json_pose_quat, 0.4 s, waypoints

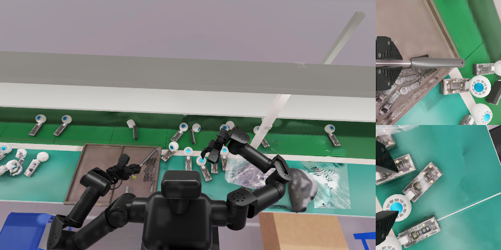R 367 -166 138, -7 13 -99, 40 91 9, 61. L 321 275 91, 51 -35 -79, -58 -82 -1, 10. Camera -179 -20 1342, 55 -1 -83, 2 -100 2
{"right": {"position": [0.367, -0.166, 0.138], "rotation": [0.046, -0.203, -0.977, -0.055], "gripper": 0.061}, "left": {"position": [0.321, 0.275, 0.091], "rotation": [0.095, 0.900, -0.287, 0.313], "gripper": 0.010}}

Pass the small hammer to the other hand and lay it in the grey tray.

{"right": {"position": [0.363, -0.240, 0.127], "rotation": [-0.036, -0.032, -0.999, -0.003], "gripper": 0.062}, "left": {"position": [0.312, 0.329, 0.042], "rotation": [0.074, 0.920, -0.215, 0.318], "gripper": 0.000}}
